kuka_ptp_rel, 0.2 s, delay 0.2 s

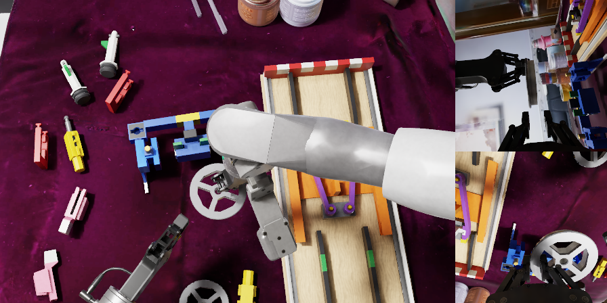R joints 107 15 -113 -93 -9 -40 59, 382 7 198, 8 3 -100, -48 88 -1, 14. L joints -36 65 112 -123 34 46 50, 312 95 185, 85 -53 4, 7 4 -100, 21. Camera 126 13 1113, 32 2 -95, 6 -100 0

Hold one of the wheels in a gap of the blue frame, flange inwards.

R: PTP_REL {A1 -0.05, A2 -0.03, A3 0.02, A4 0.09, A5 0.00, A6 -0.09, A7 -0.01}
R: GRIP(0.0)
L: PTP_REL {A1 -0.01, A2 0.03, A3 -0.02, A4 0.01, A5 0.06, A6 -0.01, A7 -0.06}
L: GRIP(22.5)
